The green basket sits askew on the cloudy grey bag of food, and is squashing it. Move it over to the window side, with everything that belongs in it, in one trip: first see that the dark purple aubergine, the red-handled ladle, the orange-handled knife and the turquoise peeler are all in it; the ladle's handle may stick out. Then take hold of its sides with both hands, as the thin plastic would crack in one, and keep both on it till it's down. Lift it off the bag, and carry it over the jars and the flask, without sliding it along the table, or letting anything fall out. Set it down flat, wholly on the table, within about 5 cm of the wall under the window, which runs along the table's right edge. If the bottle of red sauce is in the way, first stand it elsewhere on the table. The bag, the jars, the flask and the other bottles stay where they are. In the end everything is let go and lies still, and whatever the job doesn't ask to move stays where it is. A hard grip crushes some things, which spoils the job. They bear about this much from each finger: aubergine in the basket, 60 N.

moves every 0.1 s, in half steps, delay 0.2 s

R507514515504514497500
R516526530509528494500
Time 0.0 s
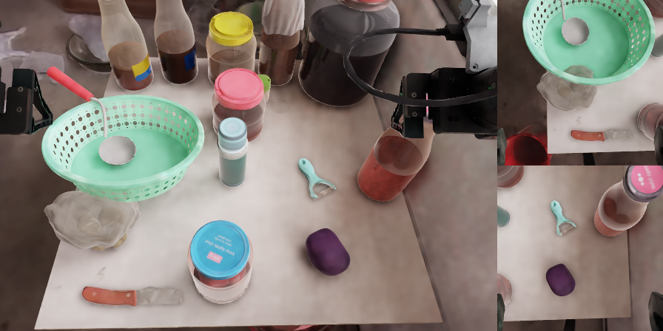C557 R561579322499589547600501500098 L429579319501589546600498502098

R522538545513542494500
R528534552521550492500
R533526559526556489500
R535522561528558489500
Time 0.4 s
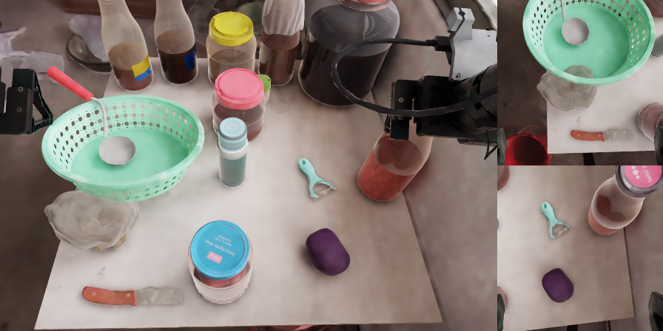C557 R562586325506589546599498490098 L429579319501589546600498502098

R538518562530560488500
R540520562528562489500
R540526564526562489500
R540532564525562489500
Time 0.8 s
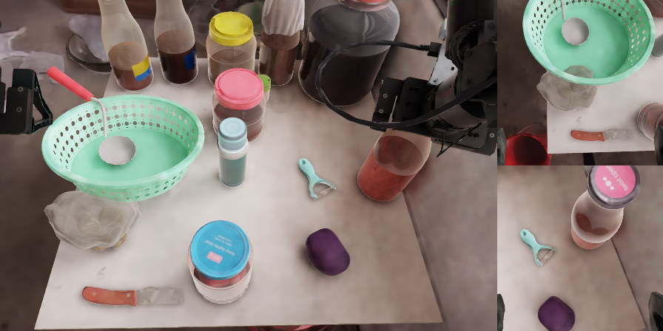C557 R566593334525583550592495462098 L429579319501589546600498502098

R539534560526562489500
R539532556526562487500
R538530554526560487500
R538528552526558487500
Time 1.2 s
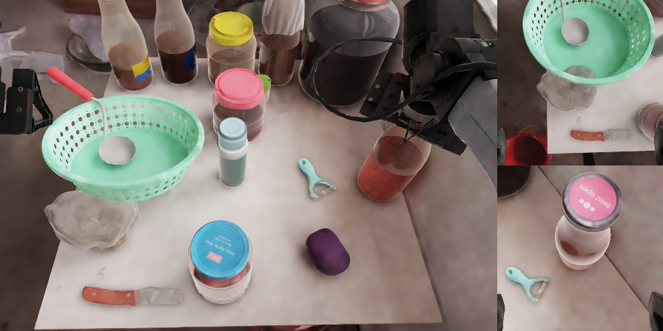C557 R570599342540578548581494441098 L429579319501589546600498502098

R534522541522550488500
R528512531521542490500
R520496519517528491500
R514482512515518493500
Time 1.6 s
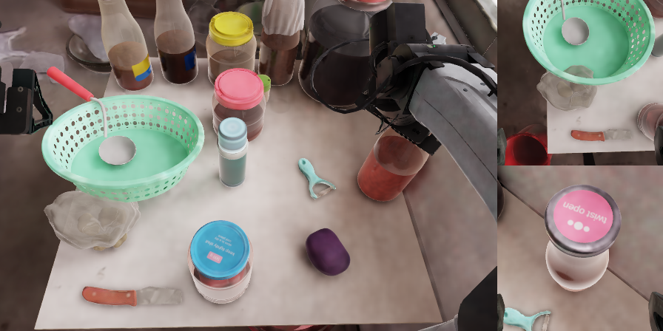C557 R573607349555573541564495423098 L429579319501589546600498502098

R510478508511512494500
R505480507509508494500
R505482505507506495500
R505486503505506495500
